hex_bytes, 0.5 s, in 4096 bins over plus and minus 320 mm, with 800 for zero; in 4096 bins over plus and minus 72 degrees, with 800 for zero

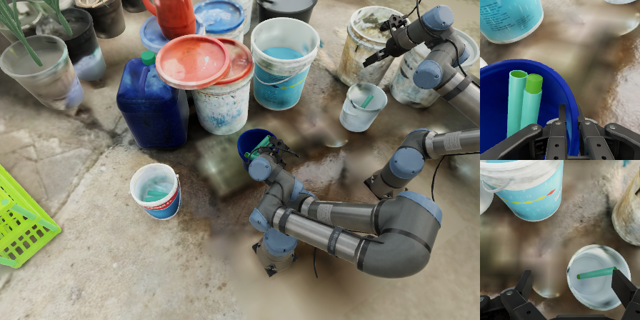R 529 814 964, -26 88 40, 86 1 51, 87. L 149 1083 695, 29 70 66, 82 18 -55, 11. Camera 1249, 0 85 52, 100 0 0

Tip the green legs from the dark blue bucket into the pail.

8008008008008008000178067C37EC80F8087DEFF8
